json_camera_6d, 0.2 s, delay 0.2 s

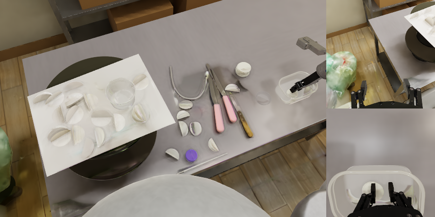R 510 -77 962, -17 34 93, 91 -30 28, 24. L -461 227 402, -2 -45 89, 100 -2 1, 71. Camera 833, 0 -47 -89
{"right": {"position": [0.510, -0.077, 0.962], "rotation": [-0.371, -0.893, 0.255, 0.913, -0.300, 0.278], "gripper": 0.024}, "left": {"position": [-0.461, 0.227, 0.402], "rotation": [-0.019, -0.892, -0.451, 1.000, -0.024, 0.006], "gripper": 0.071}}

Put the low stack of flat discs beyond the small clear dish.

{"right": {"position": [0.501, -0.067, 0.949], "rotation": [-0.385, -0.885, 0.260, 0.919, -0.341, 0.199], "gripper": 0.051}, "left": {"position": [-0.461, 0.227, 0.402], "rotation": [-0.019, -0.892, -0.451, 1.000, -0.024, 0.006], "gripper": 0.071}}
